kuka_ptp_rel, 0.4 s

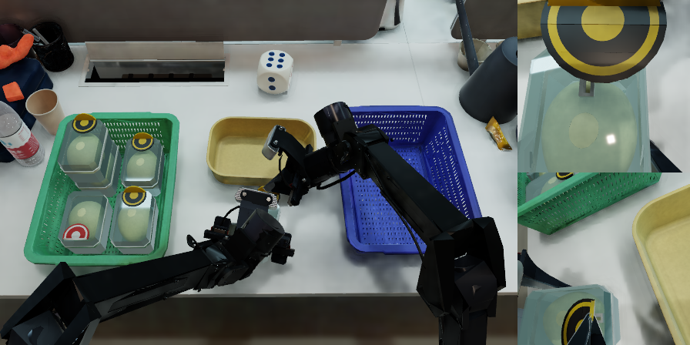R joints 22 122 102 -45 -46 -36, 411 -8 122, -3 77 -64, 91 -24 -33, 2. L joints -48 104 62 -11 -23 -27, 344 20 53, 62 -15 -77, -23 -97 0, 78. Camera -1 4 872, 51 1 -86, 2 -100 0

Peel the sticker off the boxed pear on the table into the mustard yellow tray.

R: PTP_REL {A1 0.02, A2 -0.13, A3 -0.12, A4 0.03, A5 -0.06, A6 -0.01}
R: GRIP(0.0)
L: GRIP(62.7)
